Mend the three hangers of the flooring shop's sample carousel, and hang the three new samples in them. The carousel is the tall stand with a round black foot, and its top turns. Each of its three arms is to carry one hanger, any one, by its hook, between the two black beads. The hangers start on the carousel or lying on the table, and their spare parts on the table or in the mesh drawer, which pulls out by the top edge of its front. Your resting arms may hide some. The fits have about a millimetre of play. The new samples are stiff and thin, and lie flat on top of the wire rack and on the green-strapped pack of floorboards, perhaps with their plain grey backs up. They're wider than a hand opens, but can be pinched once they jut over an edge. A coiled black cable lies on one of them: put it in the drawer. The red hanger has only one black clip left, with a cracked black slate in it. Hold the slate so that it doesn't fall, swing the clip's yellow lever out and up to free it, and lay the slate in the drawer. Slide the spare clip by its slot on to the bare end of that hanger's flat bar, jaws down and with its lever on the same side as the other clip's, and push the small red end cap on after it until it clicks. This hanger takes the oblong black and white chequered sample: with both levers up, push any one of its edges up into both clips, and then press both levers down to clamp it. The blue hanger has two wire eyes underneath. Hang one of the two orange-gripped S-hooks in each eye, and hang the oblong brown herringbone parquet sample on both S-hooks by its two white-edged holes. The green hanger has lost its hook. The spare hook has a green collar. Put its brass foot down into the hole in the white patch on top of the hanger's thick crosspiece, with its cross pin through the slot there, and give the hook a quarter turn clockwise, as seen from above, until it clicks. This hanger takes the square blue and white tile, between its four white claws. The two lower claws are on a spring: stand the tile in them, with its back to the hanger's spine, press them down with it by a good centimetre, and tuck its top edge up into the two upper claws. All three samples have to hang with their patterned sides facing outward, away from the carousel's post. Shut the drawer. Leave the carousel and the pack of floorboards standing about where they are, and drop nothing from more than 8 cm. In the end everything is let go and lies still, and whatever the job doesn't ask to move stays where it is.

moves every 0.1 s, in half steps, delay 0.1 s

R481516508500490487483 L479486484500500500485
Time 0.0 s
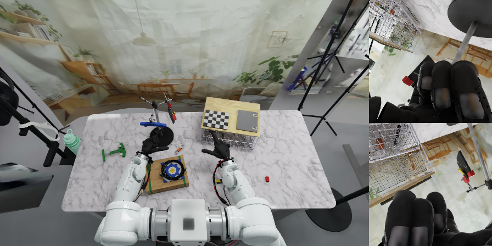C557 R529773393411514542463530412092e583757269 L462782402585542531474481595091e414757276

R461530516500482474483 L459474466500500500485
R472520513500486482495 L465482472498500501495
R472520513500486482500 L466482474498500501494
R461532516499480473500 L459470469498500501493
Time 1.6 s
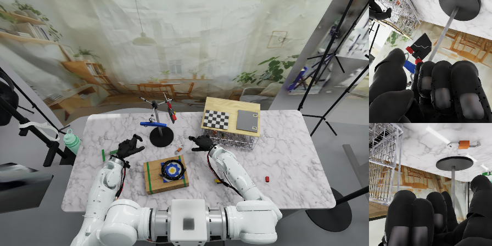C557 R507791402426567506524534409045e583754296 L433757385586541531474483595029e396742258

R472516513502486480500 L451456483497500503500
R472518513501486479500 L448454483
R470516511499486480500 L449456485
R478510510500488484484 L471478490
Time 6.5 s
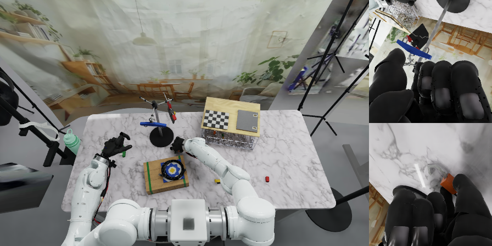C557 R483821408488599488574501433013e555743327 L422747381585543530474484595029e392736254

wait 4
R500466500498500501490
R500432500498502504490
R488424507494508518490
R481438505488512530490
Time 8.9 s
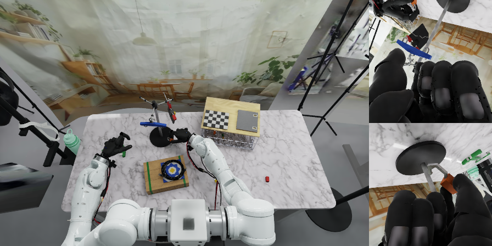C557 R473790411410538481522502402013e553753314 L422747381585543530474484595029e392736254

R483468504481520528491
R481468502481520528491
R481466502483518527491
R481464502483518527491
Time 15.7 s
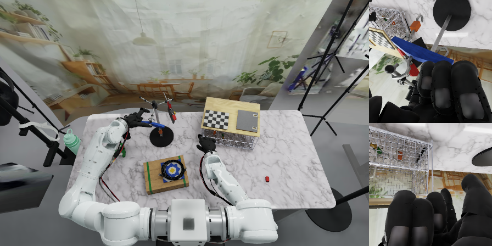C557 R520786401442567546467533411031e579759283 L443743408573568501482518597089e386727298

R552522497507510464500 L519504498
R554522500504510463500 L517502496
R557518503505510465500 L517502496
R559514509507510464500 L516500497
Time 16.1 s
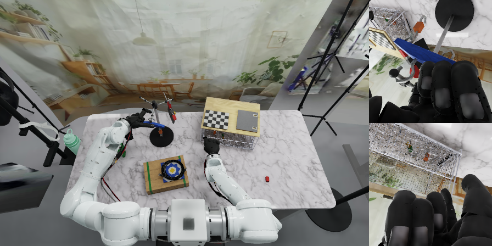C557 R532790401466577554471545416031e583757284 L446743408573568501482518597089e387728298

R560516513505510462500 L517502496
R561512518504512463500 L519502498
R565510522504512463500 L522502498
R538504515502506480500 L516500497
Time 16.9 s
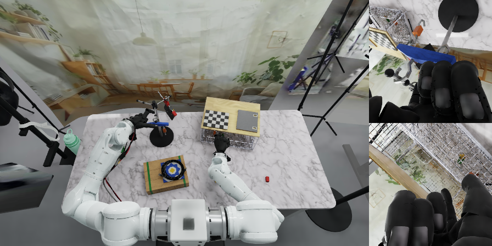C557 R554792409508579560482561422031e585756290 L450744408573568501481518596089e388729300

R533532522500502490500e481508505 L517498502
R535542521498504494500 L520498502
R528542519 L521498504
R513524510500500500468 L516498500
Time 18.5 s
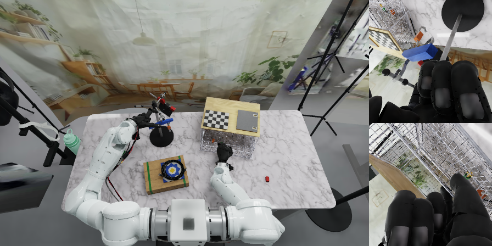C557 R556800394513579560485562423008e584757277 L454744408573568501482518597089e389730301

R485502427
R490502456e489502455
R493500462e482502453
R493500457
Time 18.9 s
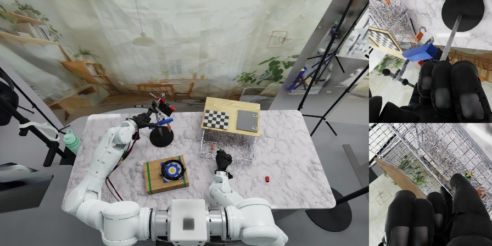C557 R554800384513579560485562423008e584756268 L454744408573568501482518597089e389730301

R492502455
R495500475
R496500480e483500470
R497500477e479500465
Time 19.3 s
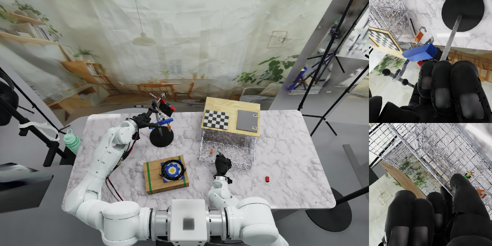C557 R553801378513579560485562423008e583756262 L454744408573568501482518597089e389730301

R495500475
R498500481
R497500484
R497500484e483500475
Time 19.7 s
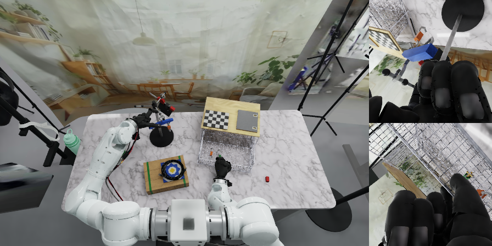C557 R552801374513579560485562423008e580756257 L454744408573568501482518597089e389730301

R497500484e477500472
R497500484
R500500490
R500500497
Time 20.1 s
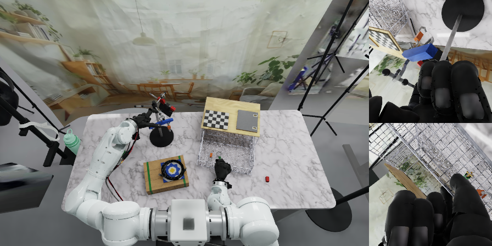C557 R551801371513579560485562423008e578756254 L454744408573568501482518597089e389730301

hold
hold
hold
hold
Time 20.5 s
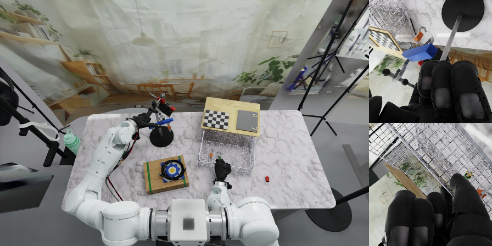C557 R551801371513579560485562423008e578756254 L454744408573568501482518597089e389730301

hold
hold
hold
hold
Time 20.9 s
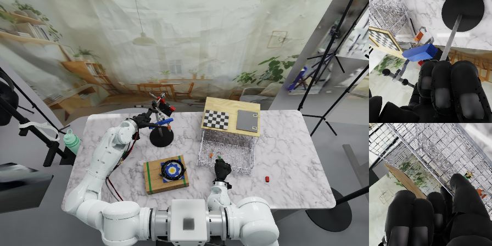C557 R551801371513579560485561423008e578756254 L454744408573568501482518597089e389730301

hold
hold
hold
hold
hold
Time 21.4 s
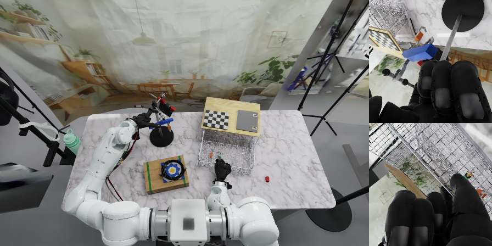C557 R551801371513579560485561423008e578756254 L454744408573568501482518597089e389730301

hold
hold
hold
hold
hold
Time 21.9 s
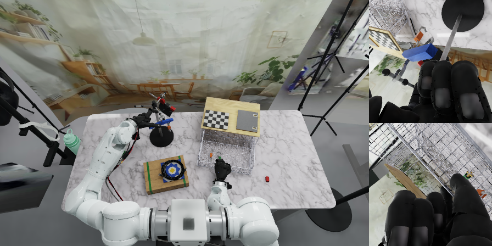C557 R551801371513579560485561423008e578756254 L454744408573568501482518597089e389730301

hold
hold
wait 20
R500500500500500500525 L504498502500496500500
R500500500500500500525 L507500502500492500500
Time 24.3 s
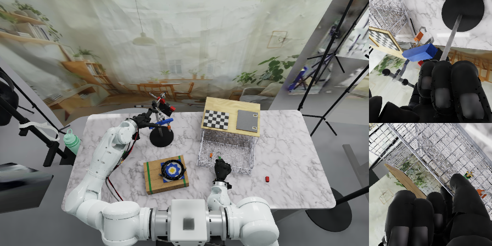C557 R552801371513579560485562423011e578755253 L454744408573568502481518596089e390730301

R495476484497496500516 L508500501500492500500
R485450469496492498500e513478459 L508500501500494500500
R485444466496490498500e514476457 L506500501500494500500
R486458486491480495500 L508500501500492500500
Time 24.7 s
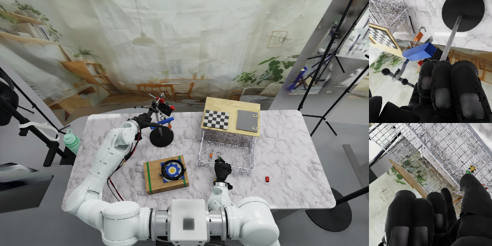C557 R550793367511580559488560421027e582752250 L456744408573568505476519595089e390731302

R485466504487470490500 L508500501500492500500
R487468516486466489500 L510500500500492500500
R487472519486466489500 L511500501500490500500
R489476522488466489500 L500474490
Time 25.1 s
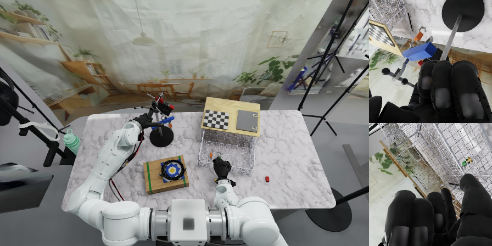C557 R547788368505586551511550414027e592747251 L457744409573568510469519593089e391732302

R491482520490468490500 L490446478
R494488515494478492500 L482448484
R493490516492476493500 L476472486506500501488
R490496519488468492500 L471490480506500498488
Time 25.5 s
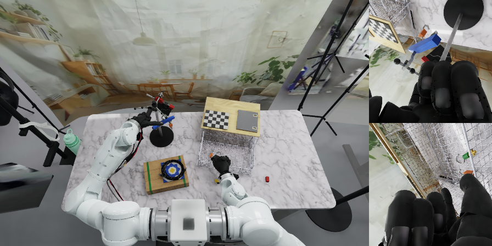C557 R545787371499590544530542414027e601743258 L456735405573567511470517594084e388730298

R493492526488466489500 L453506471513500494489
R493496526486466489500 L443520464516500492494
R493502529486464489500 L441532463512500493487
R494504531488464489500 L448530468509500495489
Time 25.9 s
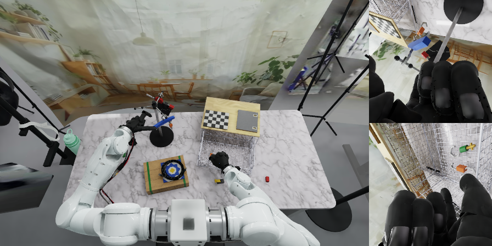C557 R543786376496594533554530422027e607740267 L447736399578561517472508596065e384729286

R495508532487466490500 L460524476507498497481
R493512529487466490500 L469518481506498498486
R492514532487466490500 L461520475509500495488
R490520532485466491500 L451522468515500493492
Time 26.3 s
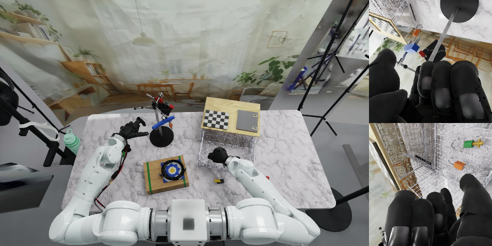C557 R541789381495597523574519436027e609738279 L441739394580557521474501596042e384729273

R487522534485466491500 L441530463514500491490
R484524534485466491500 L437534461514500491494
R484520531487472493500 L434532463516498492500
R486518524489480496500 L441530465514498491500
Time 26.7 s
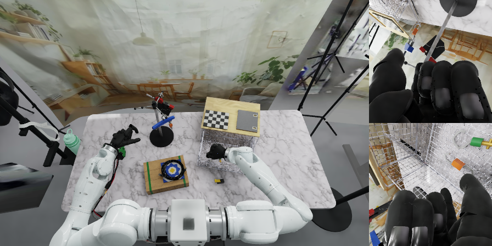C557 R538793387497599511588508454027e606739293 L430743386584548527475490596031e387732261

R485516517492484496500 L450526473509498492500
R489514512493486495500 L460520479507498497500
R492510509495490497500e496486534 L469514484506498498500
R490512510493490498500e496484537 L482508494
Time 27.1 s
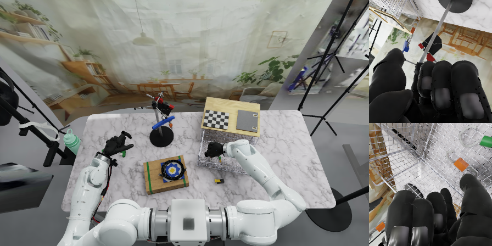C557 R536795390498600506592505462027e604738301 L423746381586542530475484595031e390734255

R492514509493488498500 L490506500
R492512509495488497500 L496502501
R491512508495490497500 L496502501
R489512506494490499500 L496502501
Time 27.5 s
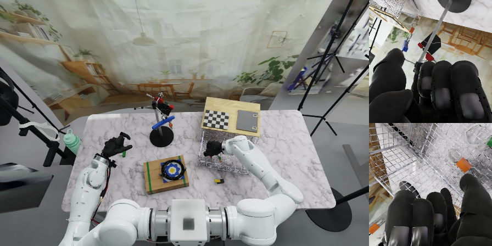C557 R535798392499600503595502469027e602736308 L422747381586542530474484595031e391734254

R489512506494490499500 L496502501
R492512506495492497500e492482535
R494506505496494498500e499480524
R501504502
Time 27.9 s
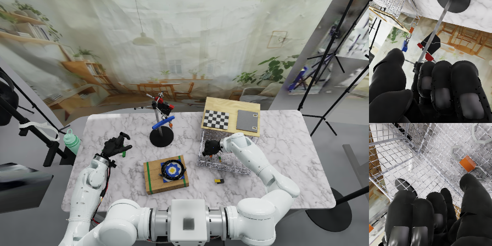C557 R532799393499600500597501475027e600734312 L422747381586542530474484595031e391734254

R504504499
R502504496
R502504496
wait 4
R507524499
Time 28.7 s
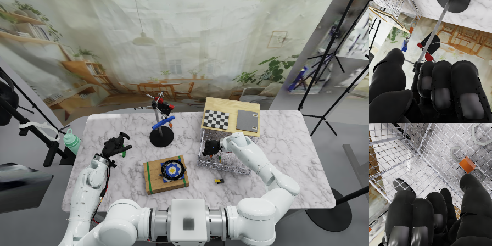C557 R533800393500600499597500475027e600734313 L422747381585542530474484595031e391734254

R513542497
R512540496
R505532496
R502528499
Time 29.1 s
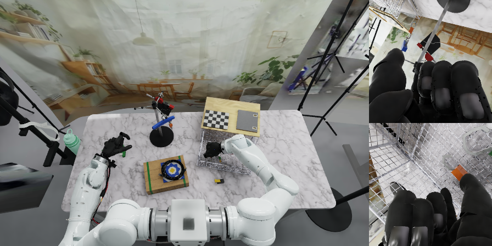C557 R535806393500600500597500475027e599734313 L422747381585542530474484595031e391734254

R502528496
R500522497
R499518498500500500493
R497516500500500500493
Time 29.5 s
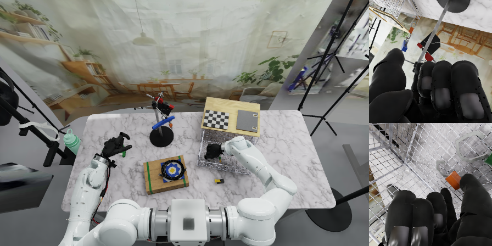C557 R536811393500600500597500475026e598735313 L422747381585542530474484595031e391734254

R496516498
R496516498
R496512498
R496508498500500500494
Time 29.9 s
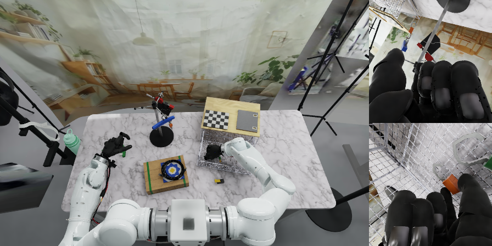C557 R536814393500600499597500475023e597736314 L422747381585542530474484595031e391734254

R497504500500500500494
R497504500500500500493
R499504498500500500495
R499504498500500500488
